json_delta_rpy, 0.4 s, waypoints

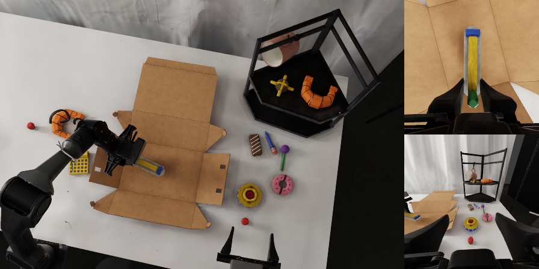R 183 -286 183, 99 4 -17, 4 -100 2, 100. L 345 113 47, -6 -34 -94, -98 22 -2, 34. Camera 122 -165 1272, 27 6 -96, 21 -98 0

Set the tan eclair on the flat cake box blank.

{"right": {"position": {"x": 0.0, "y": 0.0, "z": 0.1}}, "left": {"position": {"x": -2.9, "y": -1.4, "z": -10.9}, "rotation": {"roll": -0.5, "pitch": 0.9, "yaw": 0.0}, "grip": 0.00}}
